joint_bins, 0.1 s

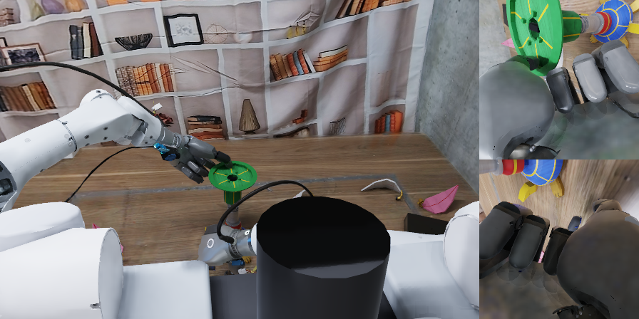R joints -25 -44 -71 -123 -76 5 38, 393 58 43, 33 -16 -93, -54 -84 -5, 25, tips -32 -155 226, -28 -186 226, -7 -148 128, 12 -151 122, 32 -151 116. L joints -10 53 70 -99 -54 45 -23, 556 11 235, -38 -85 -37, 61 7 -79, 4, tips -34 161 224, -37 173 226, -12 147 136, 10 150 133, 29 151 125. Camera -204 71 813, 80 -8 -59, -10 -99 0

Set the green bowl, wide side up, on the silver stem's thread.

128 128 128 128 128 128 128 70 128 128 128 128 128 128 128 128 128 128 128 128 128 128 128 129 128 128 128 128 127 129 0 128 128 128 128 128 128 128 128 128 128 128 128 128 128 128
